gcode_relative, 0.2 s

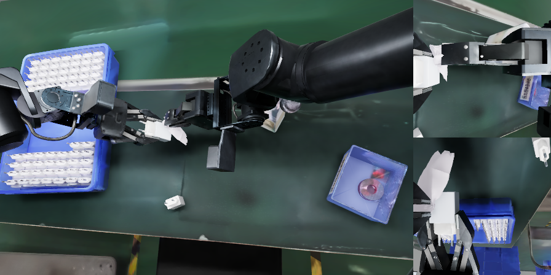R 358 0 183, 0 87 -49, 0 49 87, 9. L 336 46 177, 0 -67 -74, -100 0 -1, 36. Camera 160 -194 715, 28 20 -94, 5 -98 -19

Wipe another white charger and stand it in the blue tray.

T1 G91 G1 X-0.2 Y-1.5 Z-0.1 A-0.2 B0.0 C-0.2 S0.0
T2 G91 G1 X0.6 Y2.3 Z-1.0 A0.2 B-0.1 C0.0 S0.0
